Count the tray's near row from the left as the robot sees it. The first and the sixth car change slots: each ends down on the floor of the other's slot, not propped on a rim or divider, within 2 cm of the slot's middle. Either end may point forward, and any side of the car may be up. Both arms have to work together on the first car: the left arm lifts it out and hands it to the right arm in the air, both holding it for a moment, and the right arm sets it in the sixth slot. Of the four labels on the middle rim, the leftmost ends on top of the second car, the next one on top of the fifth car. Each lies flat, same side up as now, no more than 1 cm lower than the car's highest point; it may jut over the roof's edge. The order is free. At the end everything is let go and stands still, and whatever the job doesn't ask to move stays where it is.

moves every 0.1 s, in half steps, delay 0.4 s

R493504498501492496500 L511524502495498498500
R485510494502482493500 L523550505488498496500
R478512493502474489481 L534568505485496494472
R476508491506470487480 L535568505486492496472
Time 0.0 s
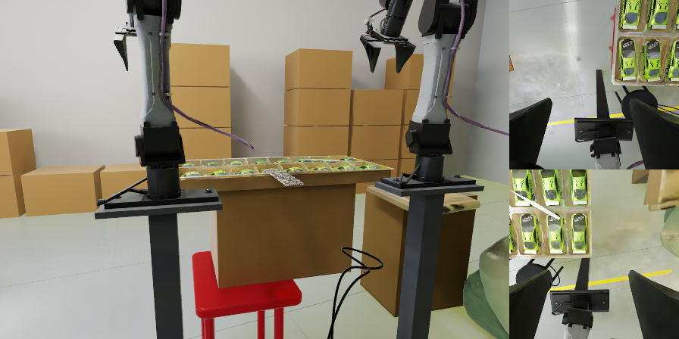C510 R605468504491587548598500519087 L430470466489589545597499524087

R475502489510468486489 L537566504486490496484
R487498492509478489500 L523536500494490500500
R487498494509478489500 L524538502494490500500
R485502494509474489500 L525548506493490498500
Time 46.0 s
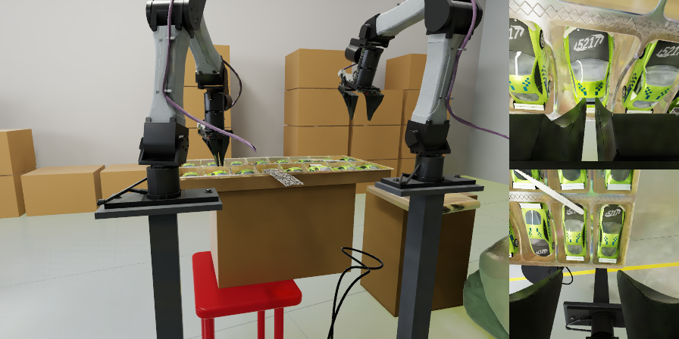C510 R587505501488594531597505522061 L477536472501600504593498537009

L500522500
L500528500492500503500
L499534498491500503500
L499530496491500503500
L500522500494500502500
L501518502
L501516502
L500516500
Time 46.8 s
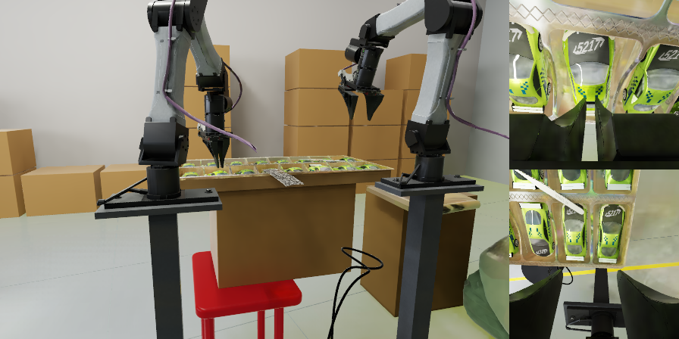C510 R587505501488594531597505522061 L477538472500600502593499537009

L500518500
L500514500
L502508499
hold
hold
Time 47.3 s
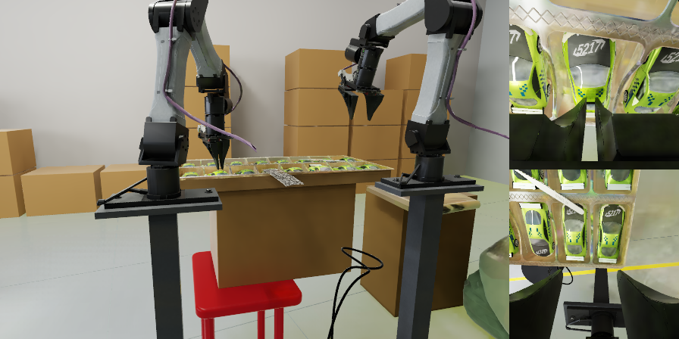C510 R587505501488594531597505522061 L477539472500600502593499537009

hold
L501500502500500500520
L501500502500500500520
L501500502500500500512
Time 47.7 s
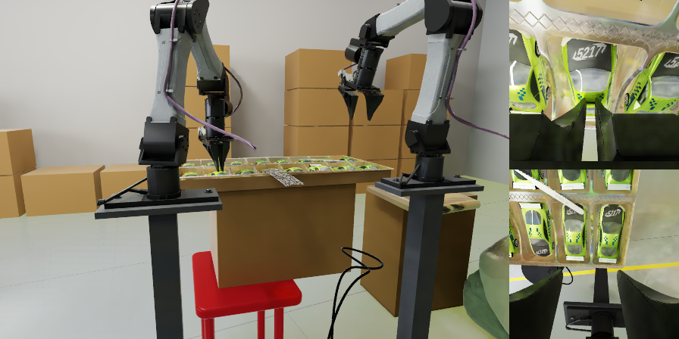C510 R587505501488594531597505522061 L477540472500600500593500537009

hold
L503470516508500497500
L506442530516500497500
L508416529516500497500
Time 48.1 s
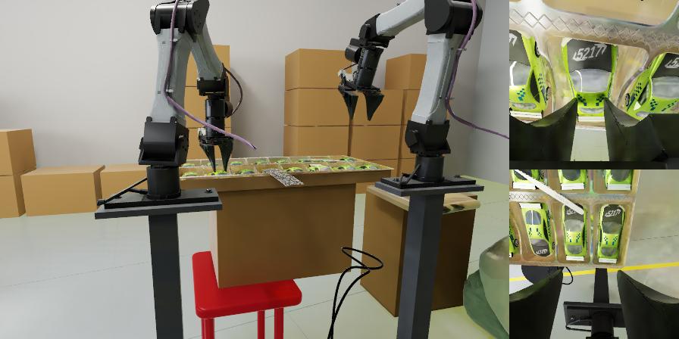C510 R587505501488594531597505522061 L477541472500600500593500537029

L506400517512500498500
L526418533509500497490
L546446554508500497490
L550472553504498499495
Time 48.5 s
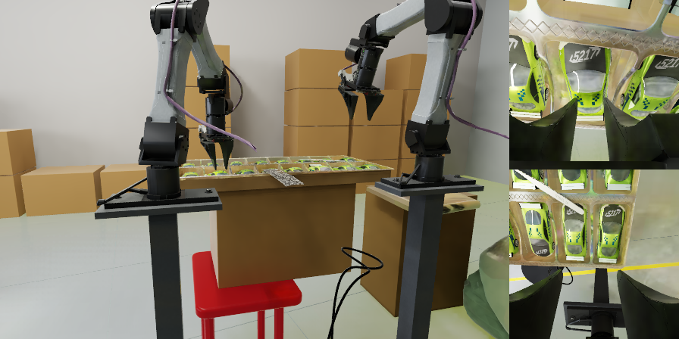C510 R587505501488594531597505522061 L477538474500600502593499537029

L552494548
L552496548497496499500
L561490560
L543490538
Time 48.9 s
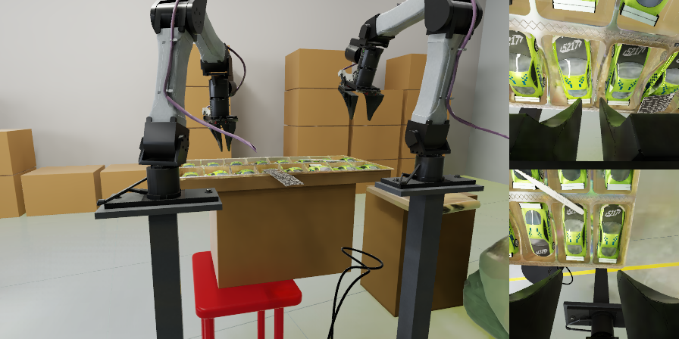C510 R587505501488594531597505522061 L481526481502600507593496536019

L543492538
L545494539
L550496548
L538500531
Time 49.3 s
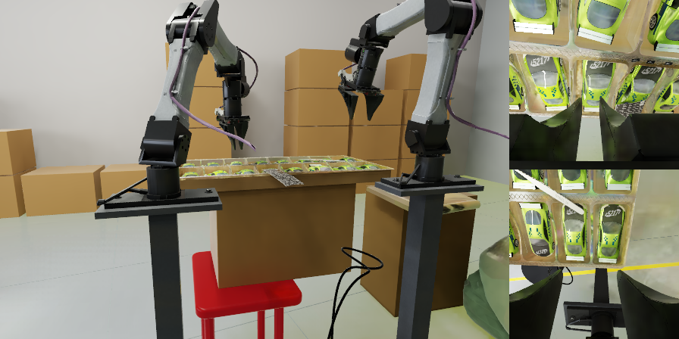C510 R587505501488594531597505522061 L491526491502600507594495535019

L525512519
L517520513
L514524510
L513522506
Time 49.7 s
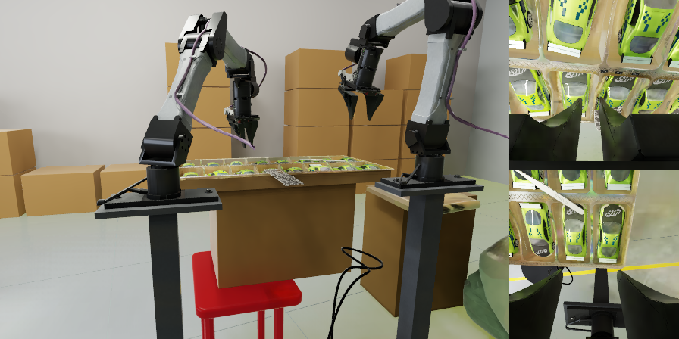C510 R587505501488594531597505522061 L497526498503600507593495535019

L510518505
L508514504
L504516499
L501522491494498502500
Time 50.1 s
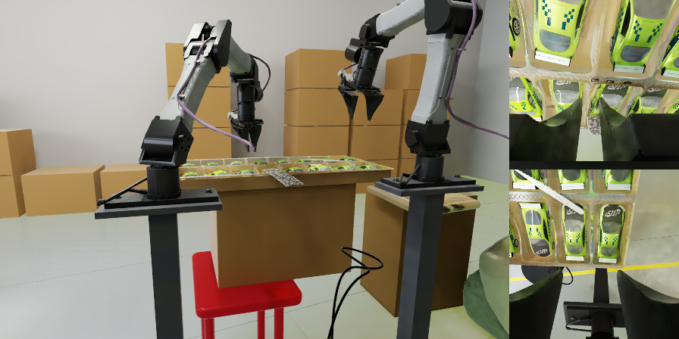C510 R587505501488594531597505522061 L500530499502600505593497536019

L499526485492498503500
L499526485492498503500
L499520485494498502500
L500516487494498502500
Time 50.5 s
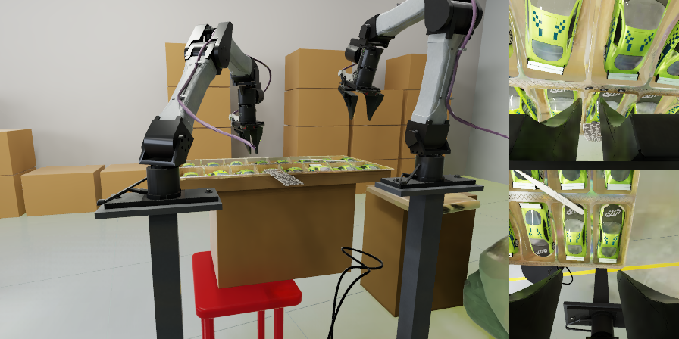C510 R587505501488594531597505522061 L501532501503600507593495536019

L500514487
L500512487
L500512487
L501510489
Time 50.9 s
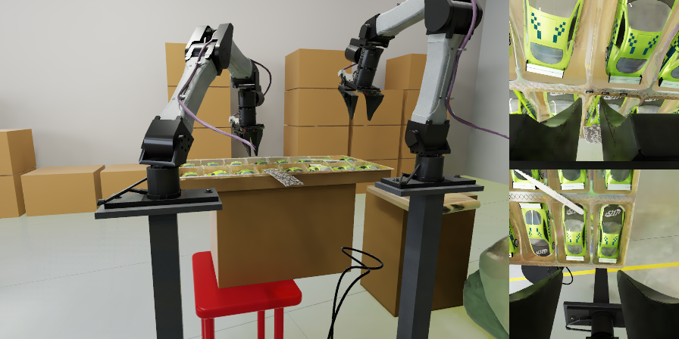C510 R587505501488594531597505522061 L501533501503600506593495536019

L502506493
L501504497
hold
hold
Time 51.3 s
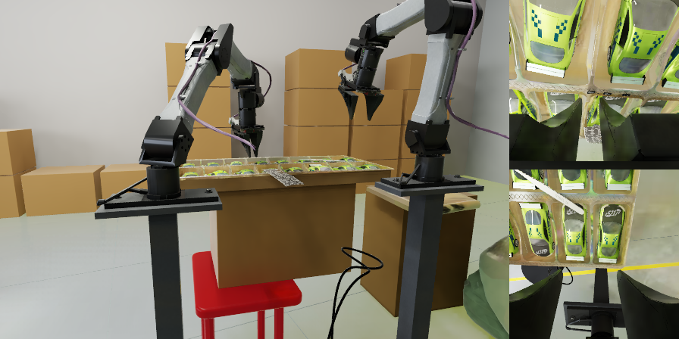C510 R587505501488594531597505522061 L500534500502600505593496537019

hold
hold
hold
L499506498498498501500
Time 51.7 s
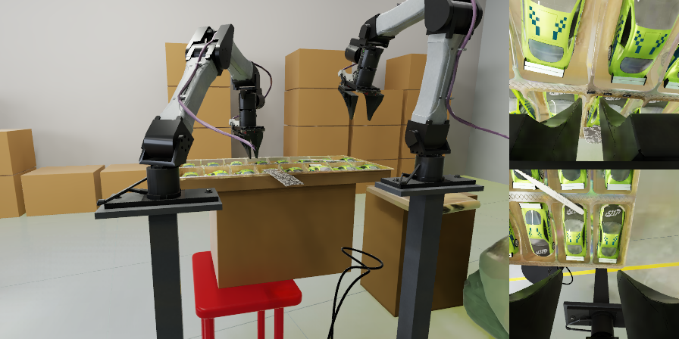C510 R587505501488594531597505522061 L501535500502600504593497537019

L501512496496494501500
L500518494494496502500
L500520494494496502500
L498516494
L498514494496500501500
L499516496496500501500
L499514498
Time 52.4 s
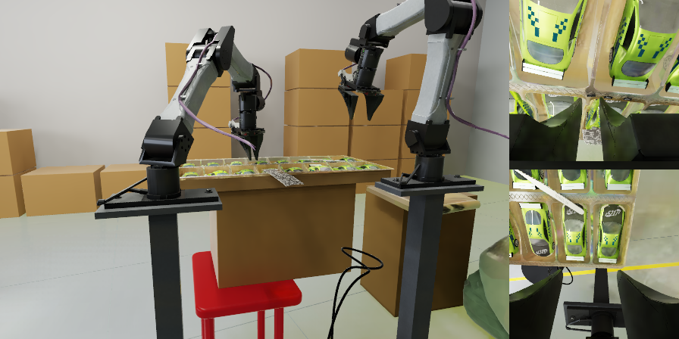C510 R587505501488594531597505522061 L501537499501600502592498539019

L499510498
L500504500
L500506500
L500504500
